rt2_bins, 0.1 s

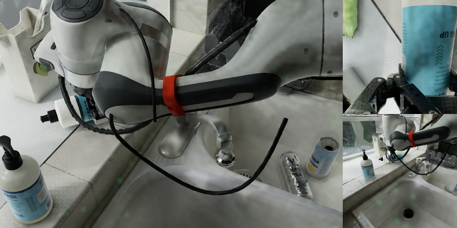R 821 78 29, 32 -28 -91, -74 53 -42, 55. Camera 379 522 569, 35 -64 -68, -87 -49 0

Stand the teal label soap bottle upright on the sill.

0 128 129 135 133 115 120 210
